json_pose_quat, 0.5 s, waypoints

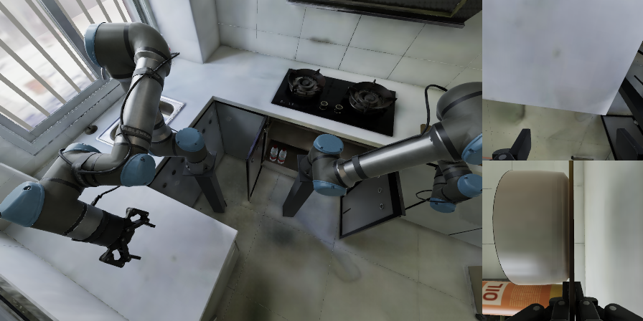R 70 -929 91, 86 -51 2, 2 -1 -100, 7. L -443 326 268, -6 -36 -93, 99 -15 0, 87. Camera -506 6 881, 52 7 -85, 8 -100 -4
{"right": {"position": [0.070, -0.929, 0.091], "rotation": [0.354, -0.345, 0.610, -0.620], "gripper": 0.007}, "left": {"position": [-0.443, 0.326, 0.268], "rotation": [0.121, 0.746, 0.639, -0.141], "gripper": 0.087}}

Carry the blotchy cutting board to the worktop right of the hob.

{"right": {"position": [0.070, -0.929, 0.010], "gripper": 0.000}, "left": {"rotation": [0.121, 0.746, 0.639, -0.142], "gripper": 0.088}}
